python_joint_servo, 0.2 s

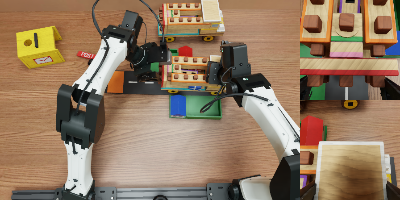R joints 11 88 61 -27 8 12, 396 -204 149, 61 -4 -79, -7 -100 -1, 63. L joints -18 126 108 -60 37 71, 411 -1 130, -3 -63 -78, -100 7 -1, 77. Camera 18 44 908, 34 -2 -94, -3 -100 1
right.servo_j([0.186, 1.544, 1.064, -0.467, 0.144, 0.201])
right.gripper.move(0.063)
left.servo_j([-0.322, 2.204, 1.882, -1.042, 0.650, 1.236])
left.gripper.move(0.077)

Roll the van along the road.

right.servo_j([0.187, 1.544, 1.063, -0.467, 0.142, 0.201])
right.gripper.move(0.049)
left.servo_j([-0.328, 2.209, 1.868, -1.012, 0.665, 1.225])
left.gripper.move(0.063)
